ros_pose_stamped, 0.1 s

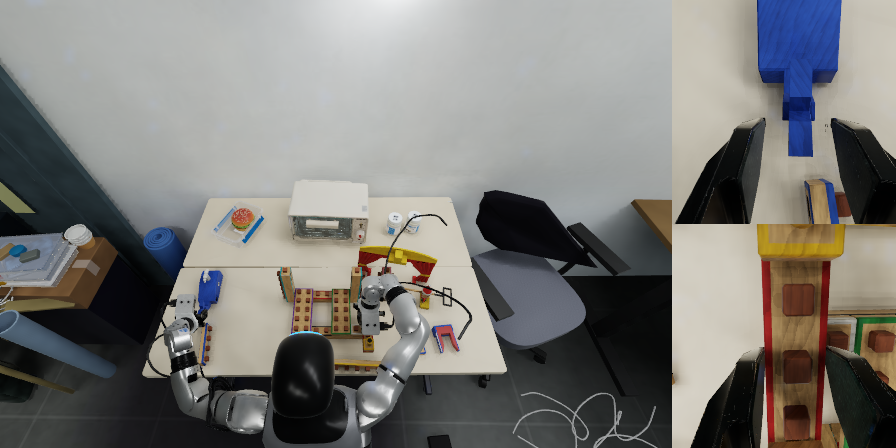R 249 -154 91, -25 0 -97, 3 100 0, 31. L 314 389 58, 70 2 -71, 2 -100 0, 37. Camera -111 -44 1030, 63 -2 -78, -2 -100 1
right_pose: {position: {x: 0.2487, y: -0.1543, z: 0.0908}, orientation: {x: -0.014, y: -0.992, z: 0.000, w: 0.127}}
right_gripper: {position: 0.0312}
left_pose: {position: {x: 0.3139, y: 0.3889, z: 0.0584}, orientation: {x: -0.924, y: -0.009, z: -0.381, w: 0.006}}
left_gripper: {position: 0.0369}

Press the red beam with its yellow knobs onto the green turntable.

right_pose: {position: {x: 0.2466, y: -0.1564, z: 0.0865}, orientation: {x: -0.014, y: -0.991, z: 0.001, w: 0.131}}
right_gripper: {position: 0.0170}
left_pose: {position: {x: 0.3139, y: 0.3890, z: 0.0582}, orientation: {x: -0.925, y: -0.009, z: -0.381, w: 0.006}}
